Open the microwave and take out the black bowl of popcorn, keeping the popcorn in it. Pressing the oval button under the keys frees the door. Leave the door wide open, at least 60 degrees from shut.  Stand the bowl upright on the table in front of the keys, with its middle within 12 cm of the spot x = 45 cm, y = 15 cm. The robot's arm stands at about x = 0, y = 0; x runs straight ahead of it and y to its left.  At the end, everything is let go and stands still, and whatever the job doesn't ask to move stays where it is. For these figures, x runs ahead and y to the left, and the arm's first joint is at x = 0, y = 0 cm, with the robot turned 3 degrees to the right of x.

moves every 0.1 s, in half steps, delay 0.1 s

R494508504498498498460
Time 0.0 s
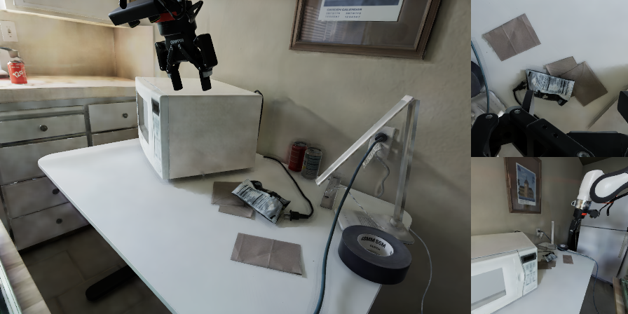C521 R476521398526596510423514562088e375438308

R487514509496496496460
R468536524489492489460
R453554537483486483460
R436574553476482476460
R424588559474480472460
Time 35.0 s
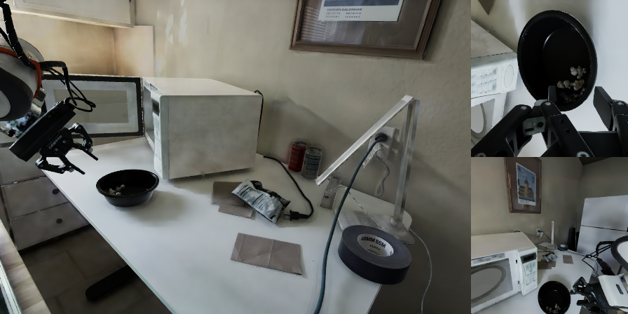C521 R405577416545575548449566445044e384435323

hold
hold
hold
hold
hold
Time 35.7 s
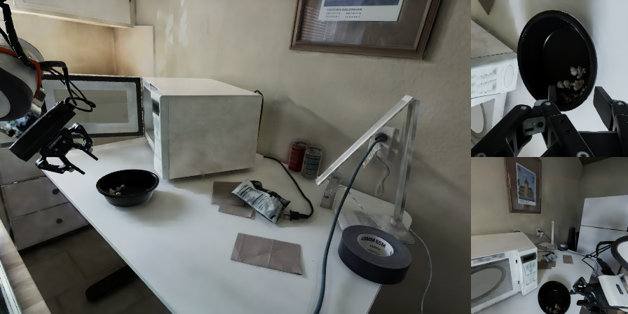C521 R405577416545575548449566445044e384435323

done
